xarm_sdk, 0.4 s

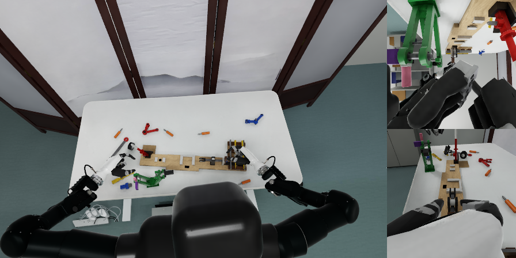R 377 -171 129, 11 96 -26, 99 -12 -2, 24, tips -18 141 185, -14 180 189, -25 143 149, -46 148 144, -68 151 138. L 354 262 146, 4 -93 -35, 100 3 3, 47, tips 44 111 190, 43 193 193, 49 130 149, 69 135 140, 89 138 130. Camera -7 12 1143, 47 -3 -88, -7 -100 0
right.set_servo_cartesian([377.4, -170.7, 129.3, -176.2, -74.6, 79.5])
right.set_gripper_position(210)
right.move_thumb(-17.9, 140.6, 185.0)
right.move_index(-13.6, 180.1, 188.7)
right.move_middle(-25.0, 142.7, 149.3)
right.move_ring(-46.4, 147.6, 143.6)
right.move_little(-67.7, 150.8, 138.2)
left.set_servo_cartesian([354.0, 261.9, 146.3, 175.1, 69.2, 87.3])
left.set_gripper_position(411)
left.move_thumb(43.7, 111.4, 189.6)
left.move_index(42.9, 192.7, 192.5)
left.move_middle(49.4, 130.4, 148.5)
left.move_ring(69.4, 134.5, 140.3)
left.move_little(89.4, 138.0, 129.5)

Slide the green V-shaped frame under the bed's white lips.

right.set_servo_cartesian([377.3, -170.8, 128.8, -175.9, -74.5, 79.2])
right.set_gripper_position(274)
right.move_thumb(-17.9, 141.1, 184.8)
right.move_index(-13.6, 179.5, 188.7)
left.set_servo_cartesian([321.9, 293.0, 103.2, 179.2, 74.3, 94.0])
left.set_gripper_position(465)
left.move_thumb(43.7, 111.7, 189.6)
left.move_index(43.0, 192.4, 192.6)
